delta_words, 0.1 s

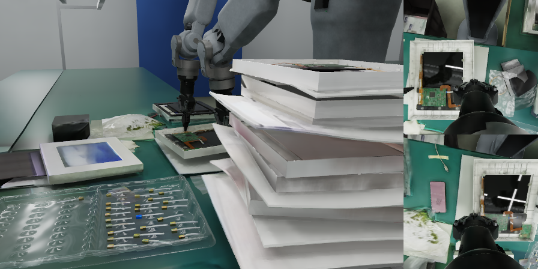R -58 334 1267, -5 100 -2, 45 1 -89, 2. L 81 335 1059, 12 99 6, 45 0 -90, 2. Camera 396, 0 27 96, 100 0 0

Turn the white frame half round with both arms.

R left 10 near 12 ccw 6 close 2 L right 12 down 1 away 6 tipaway 2 ccw 6 tipright 3 close 2
